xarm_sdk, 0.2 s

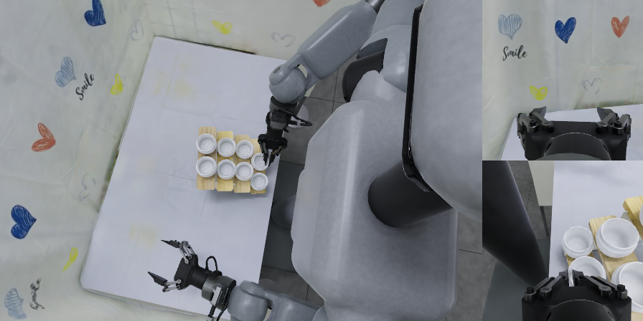R 146 -129 91, -1 56 -83, 100 2 0, 10. L 408 209 214, 94 -15 -30, -16 -99 -2, 89. Camera 198 60 1029, 4 -19 -98, -98 -19 0
right.set_servo_cartesian([146.0, -128.9, 91.1, 179.9, -34.4, 91.2])
right.set_gripper_position(91)
left.set_servo_cartesian([408.3, 209.1, 213.7, -176.6, -72.4, -12.6])
left.set_gripper_position(850)

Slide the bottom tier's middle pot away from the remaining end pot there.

right.set_servo_cartesian([148.3, -144.3, 90.3, 180.1, -34.1, 90.7])
right.set_gripper_position(0)
